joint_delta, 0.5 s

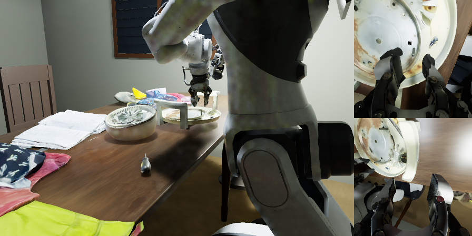R joints -118 -19 133 -95 6 -1 88, 312 -492 192, 20 36 -91, -6 -92 -38, 56. L joints 23 -111 -2 -65 32 6 -69, 276 -259 96, 6 -32 -95, -98 -20 0, 30. Camera -191 800 332, 47 -85 -25, -87 -49 0

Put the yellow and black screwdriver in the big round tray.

R500500500500500500500499 L441721463139461690375525
